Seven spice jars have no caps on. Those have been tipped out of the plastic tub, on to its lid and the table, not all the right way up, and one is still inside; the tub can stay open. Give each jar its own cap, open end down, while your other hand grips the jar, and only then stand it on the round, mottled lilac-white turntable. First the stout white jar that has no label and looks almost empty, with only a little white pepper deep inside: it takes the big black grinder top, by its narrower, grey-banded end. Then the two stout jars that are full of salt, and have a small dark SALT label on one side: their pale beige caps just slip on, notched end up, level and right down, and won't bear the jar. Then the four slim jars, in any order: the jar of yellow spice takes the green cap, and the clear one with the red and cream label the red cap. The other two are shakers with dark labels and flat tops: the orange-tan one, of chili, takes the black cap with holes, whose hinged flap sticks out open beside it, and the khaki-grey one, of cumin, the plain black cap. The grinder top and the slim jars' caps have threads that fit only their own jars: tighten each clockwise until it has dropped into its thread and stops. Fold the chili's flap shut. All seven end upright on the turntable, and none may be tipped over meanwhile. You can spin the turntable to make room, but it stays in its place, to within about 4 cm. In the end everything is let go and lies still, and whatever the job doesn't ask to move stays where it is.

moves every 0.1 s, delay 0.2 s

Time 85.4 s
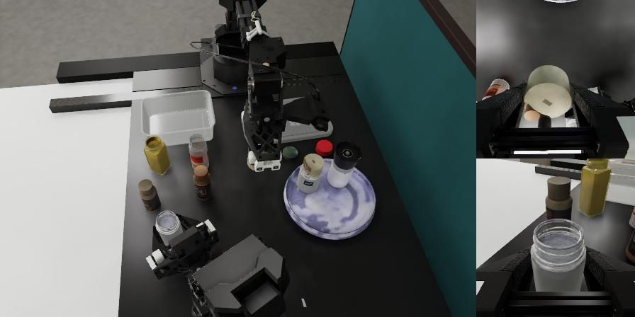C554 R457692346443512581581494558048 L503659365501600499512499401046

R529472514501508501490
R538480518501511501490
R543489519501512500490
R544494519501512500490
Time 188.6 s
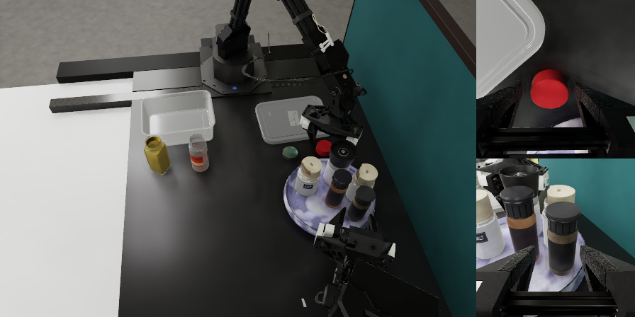C554 R564684346531512594595494470054 L551701401501600502586500449058

R455496511501488501500 L500500499499500500460
R456496511501488501500 L499500499499500500460
R457498511501489501500 L500499499499500500460
R457498511501489501500 L500498500500500500460
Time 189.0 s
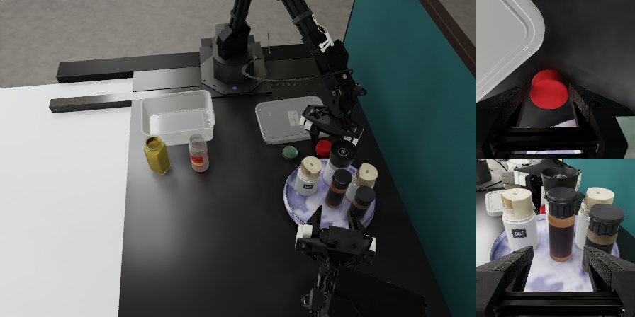C554 R550682348519512598598494482058 L551701401501600501586500449043

R457498511501489501500 L499489501500500500460
R457498512500489500500 L499480502500500500460
R460499512500490500500 L494468503499501499490
R463498512501491500500 L489460502498502499490
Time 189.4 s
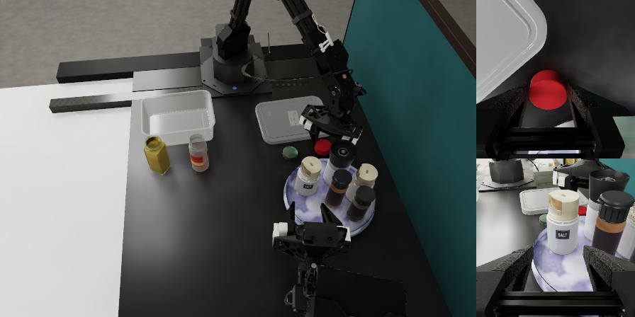C554 R536682352506512599600495495058 L551700402500600502586501449042

R471498510501493500500 L488464501498503499490
R474498510501494500500 L481467499499504499490
R474498510501494500500 L476468497500505499490
R472498510501493500500 L472466495500506499490
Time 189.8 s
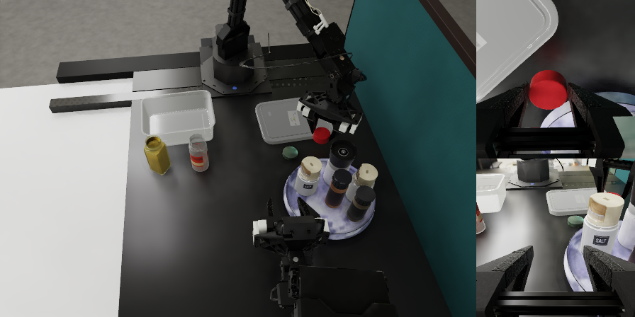C554 R524682355496512599600495505058 L547689403501600501585500447042

R479497508501495500500 L481477497500504500490
R475498509501494500500 L481477496499505500490
R467498512501493500500 L479473495499506499490
R460498517501491500500 L471469491499509499490
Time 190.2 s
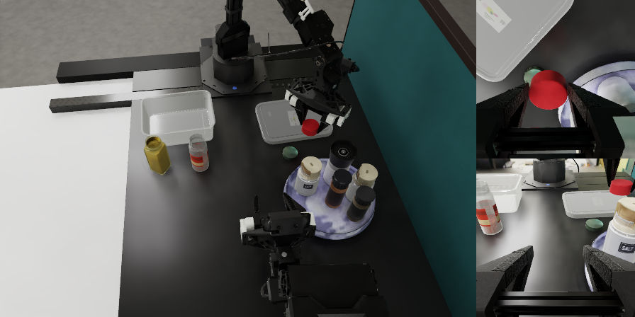C554 R516682357489512599599495511058 L539680402501600501581500441042

R457496519501491500500 L468470489499511499490
R460497522501492500500 L466475488499511499490
R461496524501493500500 L465479487498510499490
R462496525501494500500 L463484487498510499490
